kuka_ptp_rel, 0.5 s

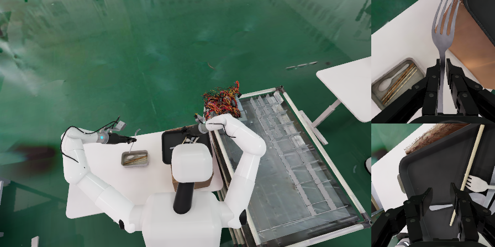R joints 132 -66 -114 62 -47 -53 134, 545 -18 378, 27 50 -82, -25 -78 -57, 26. L joints -131 38 104 -31 48 89 -39, 506 315 401, 34 -50 -80, -57 -78 25, 8. Camera -107 -27 1581, 52 0 -85, -3 -100 -2

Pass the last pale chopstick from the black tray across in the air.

R: PTP_REL {A1 1.57, A2 -5.49, A3 -2.04, A4 -3.59, A5 -3.07, A6 -3.04, A7 8.33}
R: GRIP(26.1)
L: PTP_REL {A1 0.87, A2 1.04, A3 2.03, A4 -2.12, A5 5.16, A6 -3.32, A7 8.58}
L: GRIP(0.0)
